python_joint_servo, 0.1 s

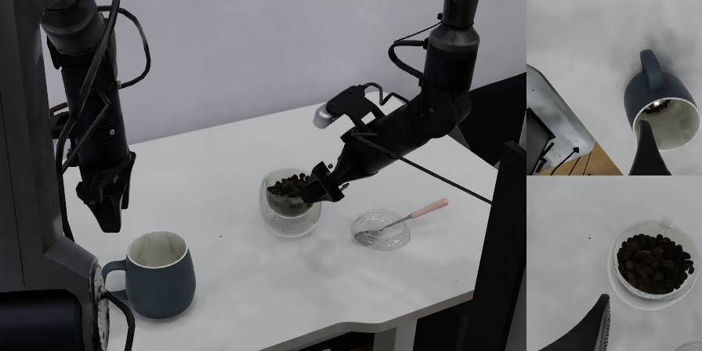R joints 23 119 -28 -3 -43 -1, 328 -145 111, 62 33 -71, 48 -88 1, 100. L joints -20 110 -62 -2 46 -83, 306 172 158, -2 -4 -100, 89 -46 0, 41. Camera -435 326 669, 76 -37 -53, -43 -90 0
right.servo_j([0.400, 2.074, -0.480, -0.060, -0.742, -0.011])
right.gripper.move(0.100)
left.servo_j([-0.357, 1.928, -1.083, -0.030, 0.808, -1.454])
left.gripper.move(0.041)

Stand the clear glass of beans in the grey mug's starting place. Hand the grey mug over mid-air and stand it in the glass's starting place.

right.servo_j([0.394, 2.138, -0.486, -0.071, -0.863, -0.004])
left.servo_j([-0.362, 1.967, -1.106, -0.032, 0.787, -1.544])
left.gripper.move(0.040)
